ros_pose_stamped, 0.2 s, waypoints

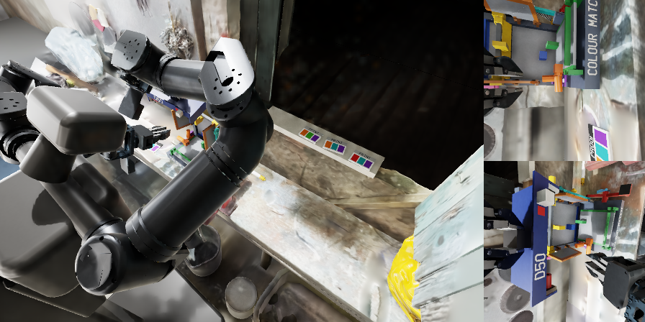R 395 138 338, 56 22 -80, -18 97 14, 26. L 361 217 143, 92 -1 -39, 1 100 -1, 18. Camera 12 -461 824, 48 41 -77, 65 -76 0
right_pose: {position: {x: 0.3951, y: 0.1377, z: 0.3385}, orientation: {x: -0.065, y: 0.945, z: 0.095, w: 0.305}}
right_gripper: {position: 0.0260}
left_pose: {position: {x: 0.3613, y: 0.2170, z: 0.1425}, orientation: {x: 0.002, y: 0.834, z: -0.006, w: 0.551}}
left_gripper: {position: 0.0175}

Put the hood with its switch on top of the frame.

right_pose: {position: {x: 0.4039, y: 0.1350, z: 0.3062}, orientation: {x: 0.003, y: 0.965, z: -0.001, w: 0.262}}
right_gripper: {position: 0.0091}
left_pose: {position: {x: 0.3607, y: 0.2172, z: 0.1435}, orientation: {x: 0.003, y: 0.835, z: -0.006, w: 0.550}}
left_gripper: {position: 0.0180}
